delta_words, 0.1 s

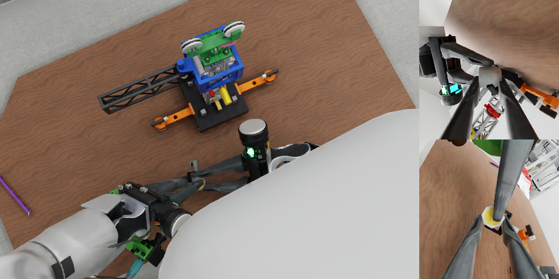R -9 747 66, -97 19 -14, -23 -65 72, 21. L -29 744 61, 70 59 40, -72 60 36, 20. Camera 817, 0 99 17, 100 0 0

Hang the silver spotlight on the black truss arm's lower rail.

R right 0 tipaway 0 close 21 L right 0 close 20
